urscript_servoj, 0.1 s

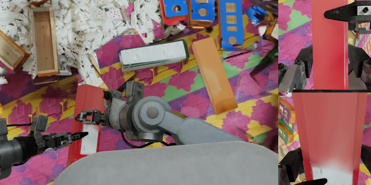R joints -56 69 -29 103 104 -21 49, 256 156 175, 12 62 -78, -13 -77 -63, 78. L joints 90 -21 -1 -101 -85 20 26, 217 177 187, 22 -77 -59, -12 -63 77, 47. Camera 96 16 1201, 22 -2 -97, -9 -100 0
servoj([-0.9689, 1.2036, -0.4986, 1.8047, 1.8169, -0.3624, 0.8547]) # right
rq_move(60) # right
servoj([1.5771, -0.3720, -0.0232, -1.7659, -1.4904, 0.3470, 0.4579]) # left
rq_move(137) # left

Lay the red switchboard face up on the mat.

rq_move(164) # right
servoj([1.5764, -0.3778, -0.0214, -1.7587, -1.4855, 0.3464, 0.4666]) # left
rq_move(78) # left
